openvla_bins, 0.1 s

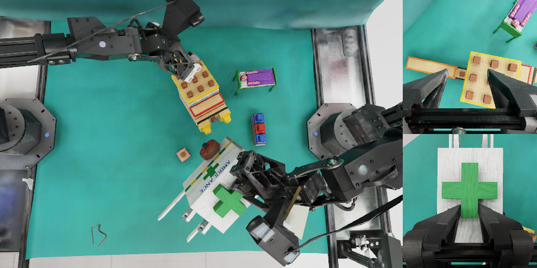R 78 111 535, -53 24 81, -71 -65 -27, 22. L -38 -196 680, 43 -16 89, 67 72 -19, 54. Camera 826, 5 -18 -98

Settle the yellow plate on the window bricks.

128 128 128 128 128 128 0 126 132 127 120 117 132 206
